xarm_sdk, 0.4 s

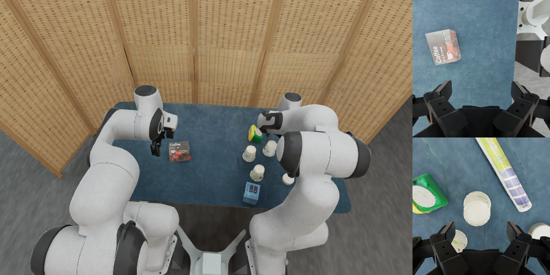R 500 -311 136, 0 -3 -100, -63 -78 3, 75. L 322 247 300, -2 1 -100, -100 2 2, 85. Camera -195 23 1152, 56 3 -83, 6 -100 1
right.set_servo_cartesian([500.3, -310.7, 135.9, 178.5, -1.1, -38.8])
right.set_gripper_position(747)
left.set_servo_cartesian([321.7, 247.3, 299.6, 178.7, 0.3, -91.3])
left.set_gripper_position(849)

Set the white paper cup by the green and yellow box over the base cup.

right.set_servo_cartesian([509.4, -309.8, 118.8, 180.0, 0.1, -37.8])
right.set_gripper_position(748)
